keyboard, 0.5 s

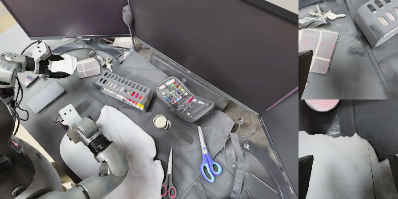R -274 705 251, -32 84 43, 80 0 60, 68. L -340 602 457, 72 60 35, 44 -1 -90, 82. Camera 781, -1 89 46, 100 1 0

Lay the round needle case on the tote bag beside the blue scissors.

R> a45 f10 w23 k2 q5 l1
